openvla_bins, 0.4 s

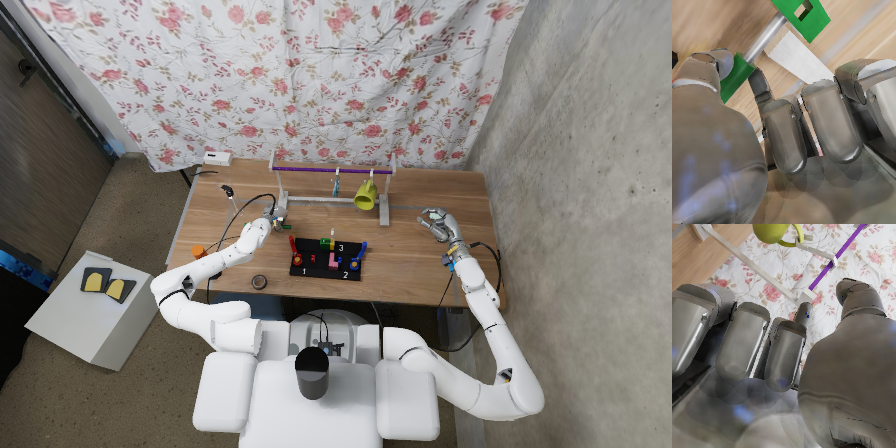R 303 -27 1263, -84 -25 48, -53 53 -66, 28, tips -62 -142 236, -58 -178 236, -29 -143 139, -8 -144 135, 11 -149 126. L -236 12 1539, -18 46 87, 1 -89 47, 15, tips -61 155 218, -61 181 220, -33 154 124, -12 156 120, 8 162 113. Camera 1420, 0 -51 -86

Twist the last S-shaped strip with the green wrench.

128 128 128 128 128 128 81 128 128 128 128 128 128 128 128 128 128 128 128 128 128 128 109 142 146 128 128 128 0 128 128 128 128 128 128 128 128 128 128 128 128 128 128 128
